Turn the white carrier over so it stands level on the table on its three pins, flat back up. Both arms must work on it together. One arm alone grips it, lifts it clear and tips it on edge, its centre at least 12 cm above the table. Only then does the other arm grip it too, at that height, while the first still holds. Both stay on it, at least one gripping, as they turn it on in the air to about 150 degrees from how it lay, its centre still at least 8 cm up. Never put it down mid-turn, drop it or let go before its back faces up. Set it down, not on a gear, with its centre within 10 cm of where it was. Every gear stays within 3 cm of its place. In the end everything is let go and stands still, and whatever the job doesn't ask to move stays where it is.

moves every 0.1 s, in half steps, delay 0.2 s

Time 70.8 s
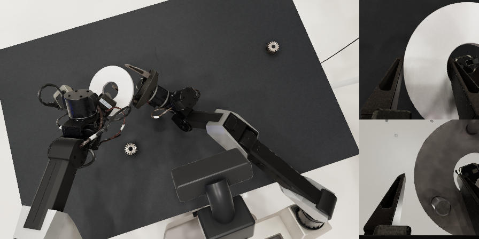C579 R463671313422445530449528419063 L448682298486576564573464558047

R509536510492506485500
R516554516486508478500 L498496499
R519570519482510471500 L500490500
R528562541492506474500 L514492496
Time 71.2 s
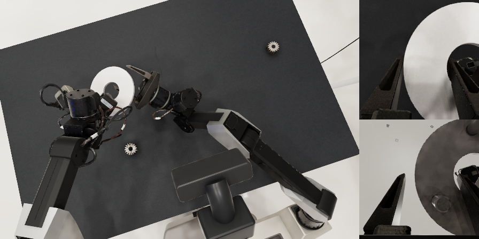C579 R465676313419453536448527419063 L448683298485577563573465559047

R538544561504502480500 L527494494504502501490
R546532577510504484500 L539498490504506501490
R544532572510504484500 L549502487504506501490
R544530565509502486500 L554504484502506501490
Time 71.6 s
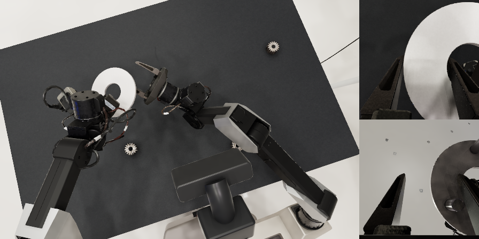C579 R471679322416460536449534421063 L451684297484576563573466559047

R546530564507502485500 L558504486502508501490
R549532563508502484500 L563508483501510503490
R550528559508502484500 L571510482501512504490
R549528556505504485500 L574512481501514504490
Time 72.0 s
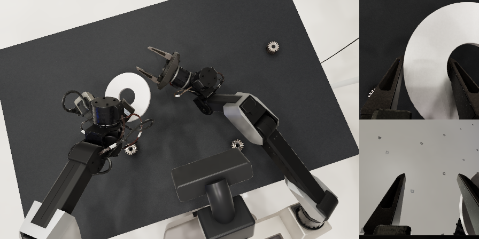C579 R480680332413462533452544424063 L461686294484575564576468556047

R548526552504502487500 L575516483502516507490
R546526545504502487500 L576522481499516508490
R546528545503502486500 L576524481497516508490
R544528540502502488500 L576526481499518510490
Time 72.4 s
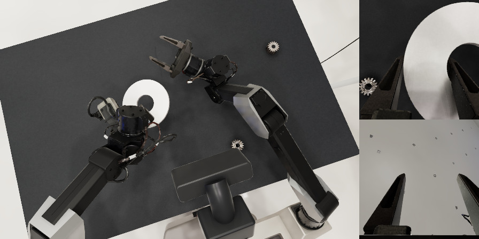C579 R489680341412465531454553428063 L474688290486574566583472549047

R542528537500502487500 L578528482499520510490
R540528532500502487500 L576528481497520509490
R540524532500502487500 L575532483498520512490
R539526530499502489500 L575534485499522515490
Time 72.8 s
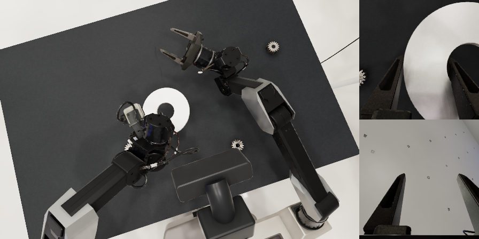C579 R496680346410468529457558431063 L488692287488573567590479539047

R537528527497502489500 L575536483498522512490
R534528524497502491500 L571544484497522514490
R533526522497502491500 L568548485497524514490
R530528518497502491500 L565552484497522514490
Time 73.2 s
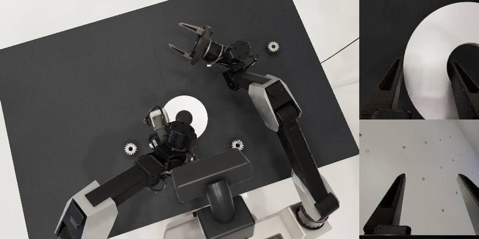C579 R503680350408471528460562433063 L501699284491572569596489524047

R528528516494502492500 L558560484498520512490
R525526515494502492500 L553566486498518512490
R521526513494502492500 L546564488496516511490
R517526512494502494500 L535568489496512505490
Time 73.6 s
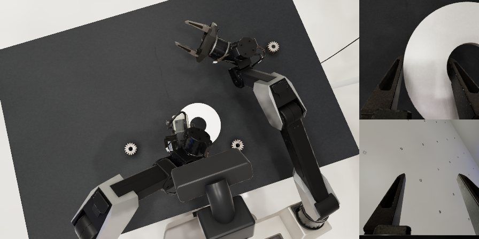C579 R506680351408473527461563433063 L510708283493572570599497514047

R513528511494502494500 L524566491497506501490
R511530510494502494500 L513562492
R509528510493502496500 L511552493
R509528510495502496500 L508534494
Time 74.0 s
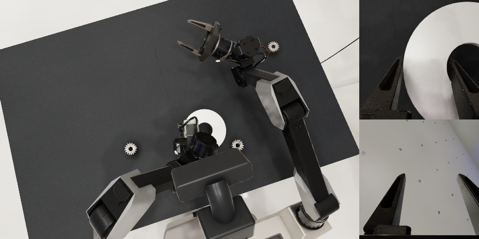C579 R508680351408474527462564433063 L514720282494572569600500510047

R509528510495502496500 L508528496
R509530511494502494500 L507524498
R506524508495502496500 L505524497
R501516503 L504524495
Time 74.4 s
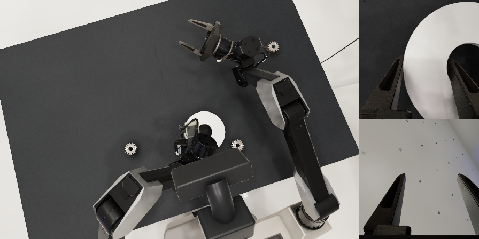C579 R509681352408475528462564433063 L515725282493572569600500510047

R499512502 L506520496
R499506502 L503516497
L503516497
L505518497
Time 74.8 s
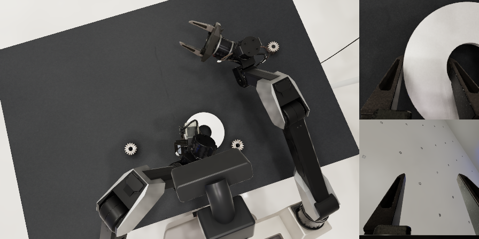C579 R509683352407476529462563432063 L515728282493572569600500510047

L506514496
L504512495
L503510492
L503510492
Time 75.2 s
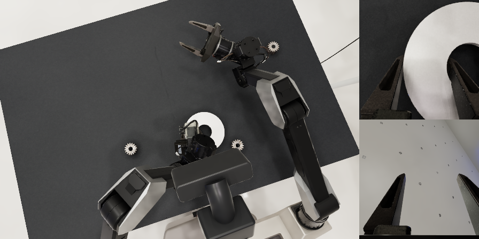C579 R509683352407476529462563432063 L515728282494572569599499510047

L503510492
L503510492
L502510494
L502508494
L501506496
L499506496
L499504497
L501504498
L501504498
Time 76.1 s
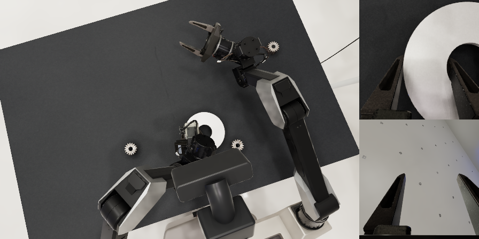C579 R509683352407476529462563432063 L515728282494572569599498510047

L501504498
L501504498
L501504498
L501504498
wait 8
L499502497499502502517
L499502497499502502518
L500500500500500500515
L500490506
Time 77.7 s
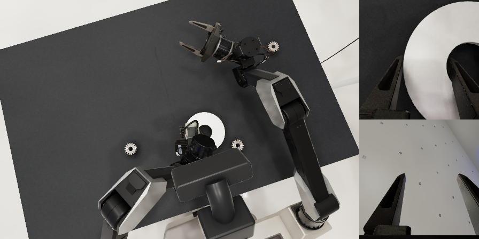C579 R509683352407476529462563432063 L515730281494573568600500508062

L498490506
L499492504
L501490504
L501470496
L501448490
L504414482
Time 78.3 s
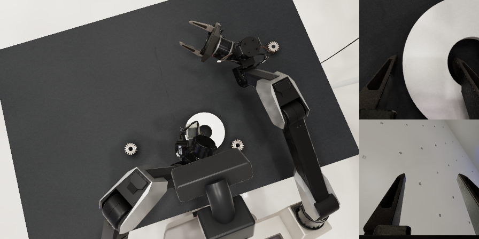C579 R509683352407476529462563432063 L515729280494573568600501508063

L503390478
L502418488506500496500
L501458503506500496500
L496490505
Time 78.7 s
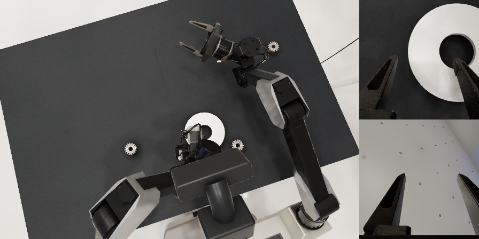C579 R509683352407476529462563432063 L517714276496573569600499507063

hold
hold
hold
hold
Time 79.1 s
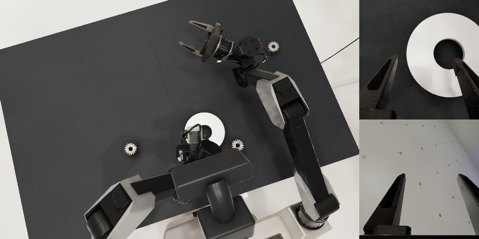C579 R509683352407476529462563432063 L517713276496572569600498507063

hold
hold
hold
hold
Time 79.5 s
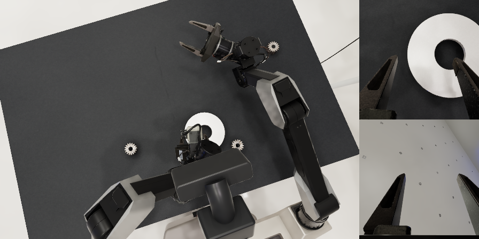C579 R509683352407476529462563432063 L516713277495572569600499508063

hold
hold
hold
hold
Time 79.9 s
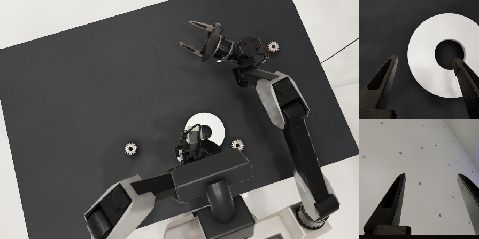C579 R509683352407476529462563432063 L516713277495572569600499508063

done
